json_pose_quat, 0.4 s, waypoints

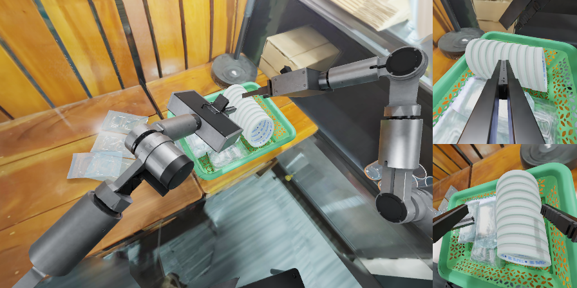R 629 -201 140, 49 49 -72, 23 -87 -43, 92. L 604 -120 123, 47 -73 -49, -84 -54 0, 0. Camera 286 68 559, 44 -23 -87, -26 -96 12
{"right": {"position": [0.629, -0.201, 0.140], "rotation": [0.246, -0.927, -0.052, -0.279], "gripper": 0.092}, "left": {"position": [0.604, -0.120, 0.123], "rotation": [0.241, 0.757, -0.417, 0.442], "gripper": 0.000}}

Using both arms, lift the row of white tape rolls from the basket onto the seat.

{"right": {"position": [0.631, -0.204, 0.121], "rotation": [0.247, -0.927, -0.051, -0.278]}, "left": {"position": [0.604, -0.113, 0.104], "rotation": [0.237, 0.757, -0.415, 0.445]}}
